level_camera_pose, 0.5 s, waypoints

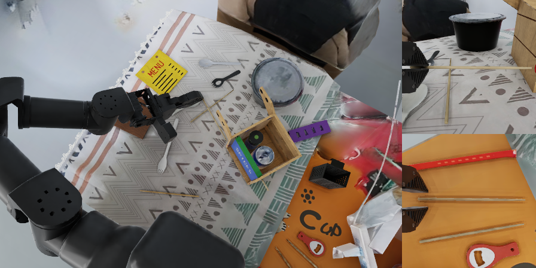R 342 997 -284, 0 100 -1, 81 0 58, 23. L -9 985 345, 75 50 42, -44 87 -24, 4. Camera 1035, 0 98 21, 100 0 0
R585749179500600499581500558023 L498746336575550542456587476004

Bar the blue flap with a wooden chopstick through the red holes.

R585749179500600499581500558024 L499747335576550542456587476000
